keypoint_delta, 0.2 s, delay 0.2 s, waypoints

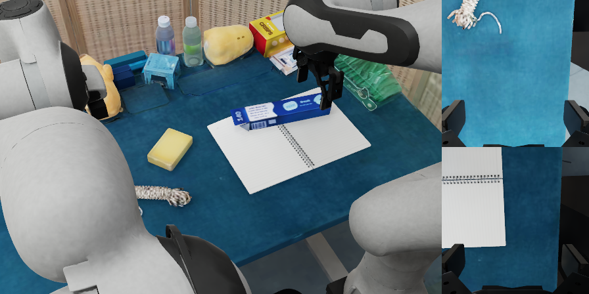R 189 725 774, 1 100 -2, 40 -2 -91, 85. L -267 719 582, 0 100 1, 41 1 -91, 85. Camera 1042, 0 76 65, 100 0 0

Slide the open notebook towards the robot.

R495521532486500492516500508 L513521530
